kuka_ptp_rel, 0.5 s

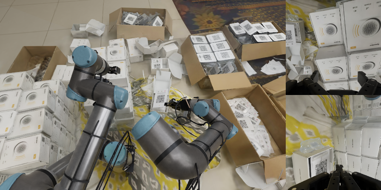R joints 41 -113 143 -81 -42 -56, 338 -86 165, 28 81 -52, 4 53 85, 1. L joints 73 -127 112 -104 -82 -15, 371 260 434, 50 -1 -86, 1 100 -1, 87. Camera -163 41 1074, 53 3 -85, 5 -100 -1

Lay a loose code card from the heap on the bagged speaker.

R: PTP_REL {A1 0.13, A2 0.50, A3 -0.02, A4 -0.48, A5 -0.17, A6 0.05}
R: GRIP(0.4)
